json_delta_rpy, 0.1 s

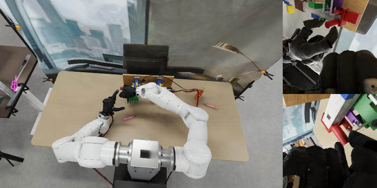R 474 157 214, 40 18 -90, -4 -97 -22, 21, tips -20 -137 202, -15 -161 196, -21 -125 110, -6 -125 109, 8 -117 98. L 417 182 236, 45 -90 2, 64 34 69, 92, tips -69 79 201, -51 214 202, -19 123 108, -9 124 93, 8 116 92. Camera -135 20 1262, 50 2 -86, 7 -100 2

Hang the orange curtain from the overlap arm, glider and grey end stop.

{"right": {"position": {"x": -0.7, "y": -8.2, "z": 14.4}, "rotation": {"roll": 3.3, "pitch": 0.1, "yaw": -1.4}, "grip": 0.25}, "left": {"grip": 1.00}}
